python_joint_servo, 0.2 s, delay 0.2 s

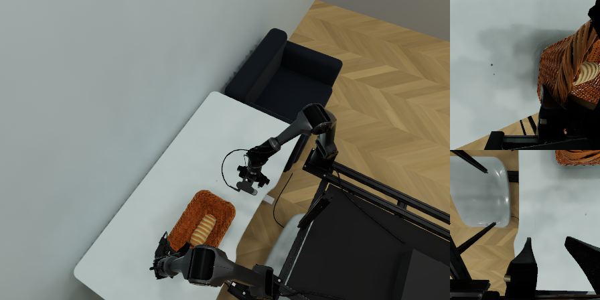R joints 48 109 -63 1 49 -44, 215 -53 140, -2 -3 -100, 100 3 -2, 64. L joints 23 122 -61 -27 46 43, 305 349 75, -1 -38 -93, -1 -93 38, 13. Camera 70 439 1280, 25 -43 -86, -86 -50 0
right.servo_j([0.840, 1.909, -1.097, 0.023, 0.851, -0.772])
right.gripper.move(0.064)
left.servo_j([0.394, 2.124, -1.059, -0.474, 0.805, 0.750])
left.gripper.move(0.013)

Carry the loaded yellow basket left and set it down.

right.servo_j([0.840, 1.907, -1.097, 0.023, 0.851, -0.773])
left.servo_j([0.402, 2.171, -1.048, -0.504, 0.765, 0.788])
left.gripper.move(0.000)
